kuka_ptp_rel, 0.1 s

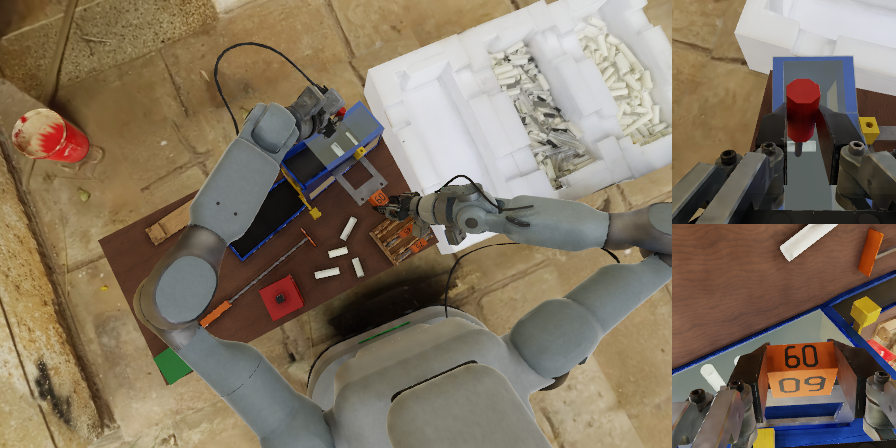R joints -11 15 -56 126 -70 19 -23, 376 -119 321, 39 52 -76, -28 85 44, 40. L joints -47 -74 98 -73 -95 26 28, 605 -94 447, 18 -56 -81, -95 -31 1, 18. Camera 275 58 1493, 8 -4 -100, -38 -92 0

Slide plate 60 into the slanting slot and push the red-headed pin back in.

R: PTP_REL {A1 0.09, A2 0.27, A3 0.06, A4 -0.20, A5 0.14, A6 0.08, A7 -0.13}
R: GRIP(0.0)
L: GRIP(0.0)
